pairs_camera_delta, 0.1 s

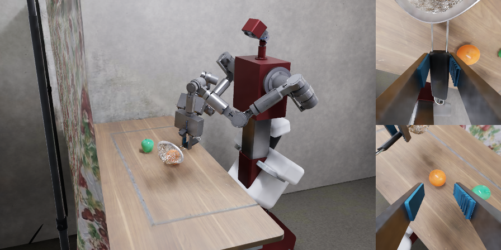R -22 -3 1907, -35 91 -22, -89 -25 37, 48. L -5 99 1734, -8 89 45, -73 -36 58, 29. Camera 844, 0 -94 -34

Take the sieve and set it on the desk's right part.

R: position x=+27 y=-1 z=-42 rotation rx=+3.4 ry=-5.6 rz=-4.8 | L: position x=-5 y=-21 z=+41 rotation rx=+0.9 ry=-11.4 rz=-6.7 grip=-11
